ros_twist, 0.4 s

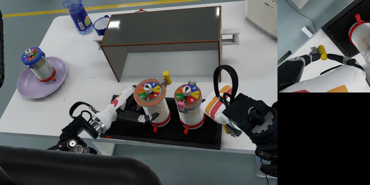R 329 -195 102, 14 -11 -98, 65 76 1, 13, tips -8 114 203, -9 151 205, -16 119 145, -37 124 145, -55 128 144. L 385 -5 86, 4 -97 -23, 100 4 0, 65, tips -16 103 185, -14 193 188, 1 134 131, 21 141 129, 39 150 128. Camera -16 -215 715, 54 32 -77, 21 -95 -25

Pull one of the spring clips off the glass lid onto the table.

right_twist: {linear: {x: 0.066, y: -0.195, z: -0.089}, angular: {x: 0.00, y: 0.01, z: -0.83}}
right_gripper: {position: 0.000}
right_thumb: {thumb_x: 0.000, thumb_y: 0.000, thumb_z: 0.000}
right_index: {index_x: 0.000, index_y: 0.000, index_z: 0.000}
right_middle: {middle_x: 0.000, middle_y: 0.000, middle_z: 0.000}
right_ring: {ring_x: 0.000, ring_y: 0.000, ring_z: 0.000}
right_little: {little_x: 0.000, little_y: 0.000, little_z: 0.000}
left_twist: {linear: {x: 0.000, y: 0.000, z: 0.000}, angular: {x: 0.00, y: 0.00, z: 0.00}}
left_gripper: {position: 0.019}
left_thumb: {thumb_x: 0.000, thumb_y: 0.000, thumb_z: 0.000}
left_index: {index_x: 0.000, index_y: 0.000, index_z: 0.000}
left_middle: {middle_x: 0.000, middle_y: 0.000, middle_z: 0.000}
left_ring: {ring_x: 0.000, ring_y: 0.000, ring_z: 0.000}
left_little: {little_x: 0.000, little_y: 0.000, little_z: 0.000}
